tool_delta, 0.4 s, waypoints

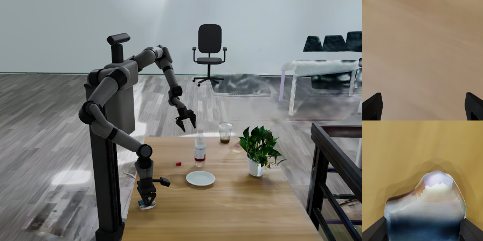R -158 902 1374, -1 100 0, 35 0 -94, 49. L 50 761 1945, 35 89 -29, -88 21 -43, 66. Camera 922, 0 34 94, 100 0 0

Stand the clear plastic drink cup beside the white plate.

R499499492500500500493 L458447500516516474524
